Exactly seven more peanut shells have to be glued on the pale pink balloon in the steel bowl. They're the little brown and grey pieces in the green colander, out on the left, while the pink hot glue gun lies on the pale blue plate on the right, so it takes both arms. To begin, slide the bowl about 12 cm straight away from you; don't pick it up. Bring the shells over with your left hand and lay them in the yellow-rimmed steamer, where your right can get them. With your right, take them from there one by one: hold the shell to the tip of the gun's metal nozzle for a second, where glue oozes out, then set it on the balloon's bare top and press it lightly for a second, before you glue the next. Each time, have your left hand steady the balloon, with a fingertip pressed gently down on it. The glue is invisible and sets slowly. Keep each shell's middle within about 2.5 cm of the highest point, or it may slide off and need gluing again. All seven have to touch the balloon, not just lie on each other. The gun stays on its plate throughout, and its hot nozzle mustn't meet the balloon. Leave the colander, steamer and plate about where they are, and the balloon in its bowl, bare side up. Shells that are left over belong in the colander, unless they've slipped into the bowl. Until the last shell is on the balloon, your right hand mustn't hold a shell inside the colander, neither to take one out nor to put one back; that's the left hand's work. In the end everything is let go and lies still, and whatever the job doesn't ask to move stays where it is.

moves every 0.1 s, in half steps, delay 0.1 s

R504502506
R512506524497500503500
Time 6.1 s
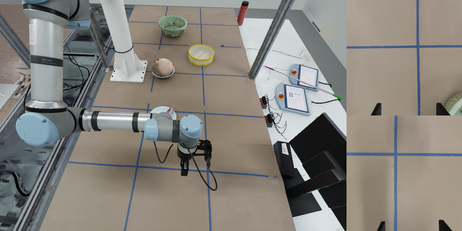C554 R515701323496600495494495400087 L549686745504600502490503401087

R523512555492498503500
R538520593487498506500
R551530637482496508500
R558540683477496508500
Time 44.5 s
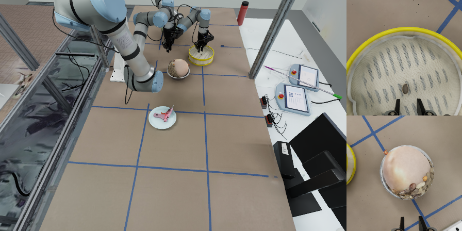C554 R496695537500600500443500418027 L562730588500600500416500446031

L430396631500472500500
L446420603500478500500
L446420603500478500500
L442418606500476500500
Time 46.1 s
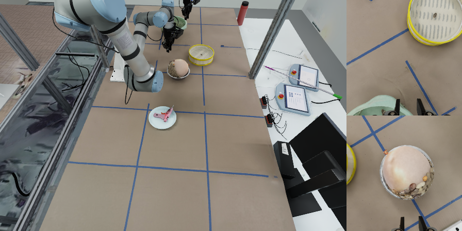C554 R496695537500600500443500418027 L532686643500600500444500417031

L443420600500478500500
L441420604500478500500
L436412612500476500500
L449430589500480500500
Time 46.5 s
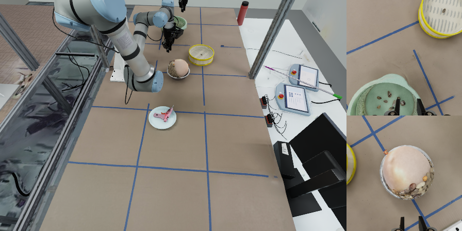C554 R496695537500600500443500418027 L525676655500600500452500412031

L464450563500486500500
L479470537500492500500
L488484519
L494492510
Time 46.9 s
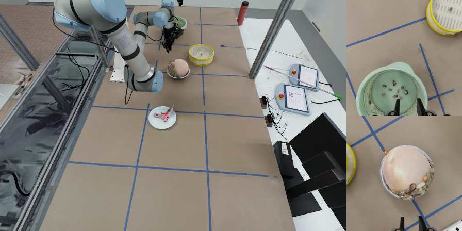C554 R496695537500600500443500418027 L520669664500600500458500409031

L495496507
L499498504
hold
hold
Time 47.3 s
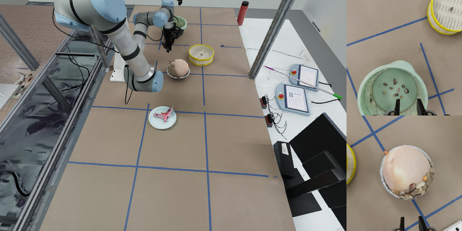C554 R496695537500600500443500418027 L519668665500600500459500409031

hold
L503508499
L506526500
L512552503
L517588507502500501500
L519622512
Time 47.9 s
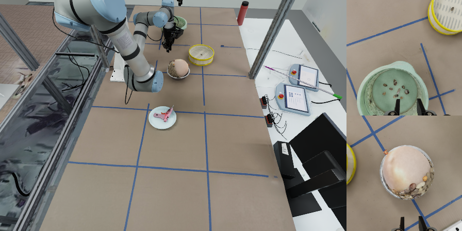C554 R496695537500600500443500418027 L520672665500600500459500409031

L519654518504500500500
L512680524
L500700532
L484710539
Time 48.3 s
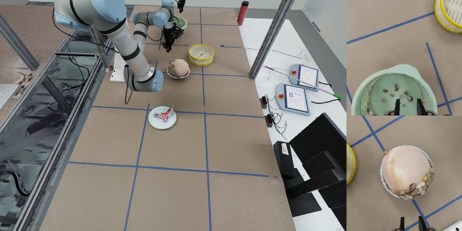C554 R496695537500600500443500418027 L523687667500600501459501409031

L470714548
L454708555
L443694561
L436674563497500501500
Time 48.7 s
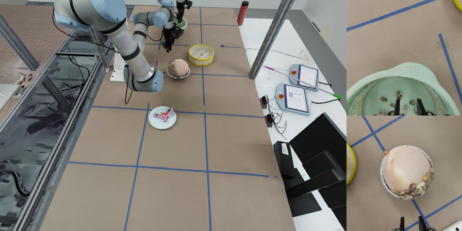C554 R496695537500600500443500418027 L519715673500600502459502409031

L437648561
L442618554
L453586542
L469556529
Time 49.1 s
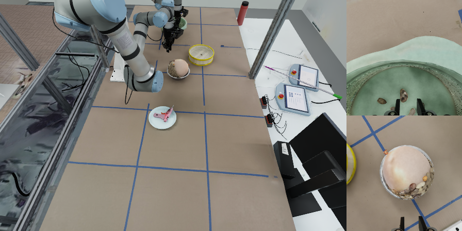C554 R496695537500600500443500418027 L512732680500600501459501409031

L481532516
L490518509
L494510504
L497506503
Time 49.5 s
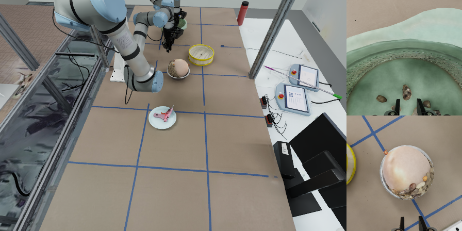C554 R496695537500600500443500418027 L510736682500600500459500409031

L497504501
hold
hold
hold
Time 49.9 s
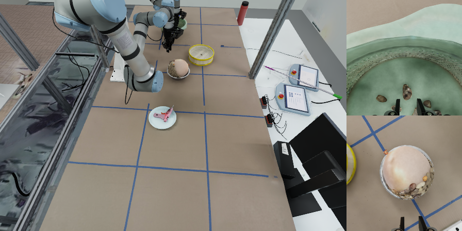C554 R496695537500600500443500418027 L510736682500600501459500409031

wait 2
L503506499
L507512499
L510516497
L513520494
L511524494
L509528495
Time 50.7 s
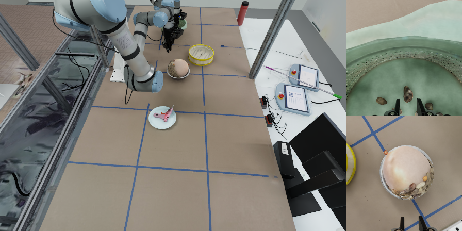C554 R496695537500600500443500418027 L511738682500600501459501409031

L506526496
L503524497
L501520496
L501516496
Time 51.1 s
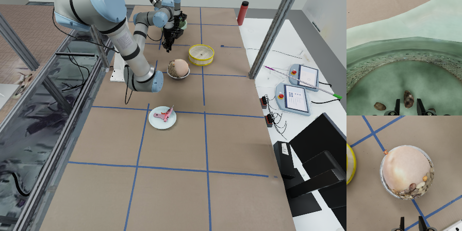C554 R496695537500600500443500418027 L511741682500600501459501409031

L501512496
L501510496
L501506496
L501504496
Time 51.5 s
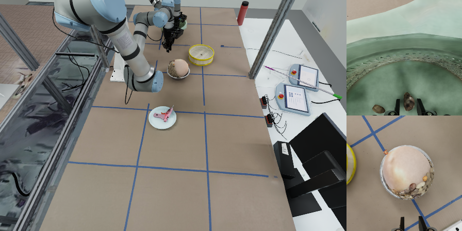C554 R496695537500600500443500418027 L511743682500600501459501409031

hold
hold
L503500499498500499469
L503500499498500499469
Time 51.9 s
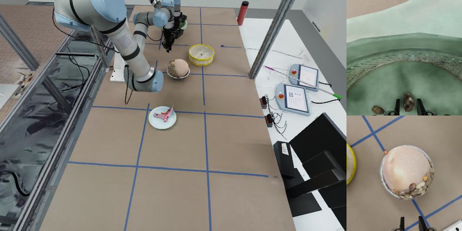C554 R496695537500600500443500418027 L511743682500600501459500409031

L500498500498500499469
L500498500
L500498500500500500482
L499498502500500500485
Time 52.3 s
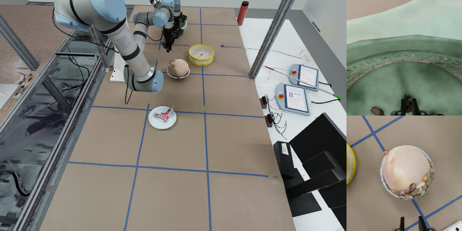C554 R496695537500600500443500418027 L511743681500600500458500409015

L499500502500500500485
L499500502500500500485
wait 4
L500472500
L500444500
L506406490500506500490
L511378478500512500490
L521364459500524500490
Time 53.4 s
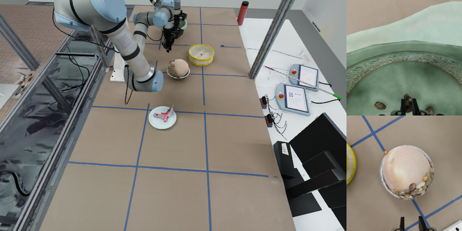C554 R496695537500600500443500418027 L512738681500600500458500409015

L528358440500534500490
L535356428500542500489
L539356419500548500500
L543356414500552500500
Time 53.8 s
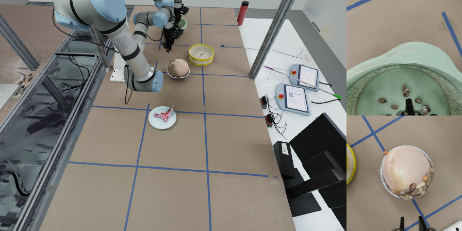C554 R496695537500600500443500418027 L515721675500600500447500415000

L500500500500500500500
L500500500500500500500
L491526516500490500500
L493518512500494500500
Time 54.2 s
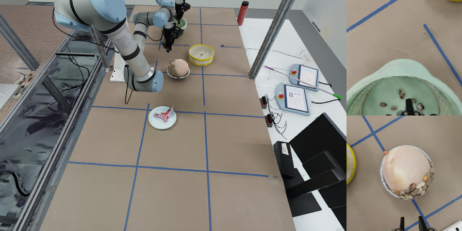C554 R496695537500600500443500418027 L517713670500600500439500421000

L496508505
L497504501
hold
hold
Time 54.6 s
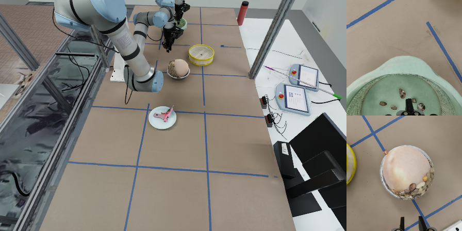C554 R496695537500600500443500418027 L517715671500600500440500420000

hold
L500486500500500500528
L500472500500500500528
L500472500500500500528
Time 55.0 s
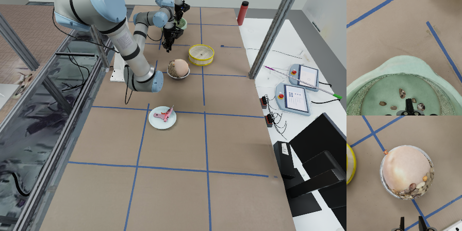C554 R496695537500600500443500418027 L517714671500600500440500420000

L502474501500500500528
L502482501500500500515
L502490501
L500492500
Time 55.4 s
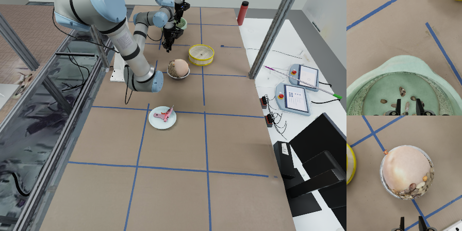C554 R496695537500600500443500418027 L517712672500600500440500420028

L500494500
L501496498
hold
hold
